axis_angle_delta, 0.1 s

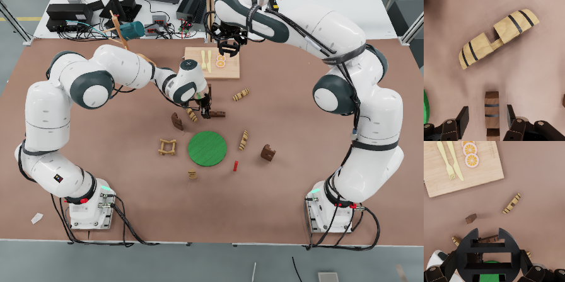R 530 -77 366, 0 0 -100, -24 -97 0, 84. L 422 13 36, -1 -20 -98, 100 -1 -1, 54. Camera -281 -27 1123, 44 2 -90, 2 -100 -1

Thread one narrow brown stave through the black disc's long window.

right gripper: 4.4
left position: 0.5 -1.0 -1.2; rotation: -0.69 -0.61 0.39 0.8; gripper: 5.5
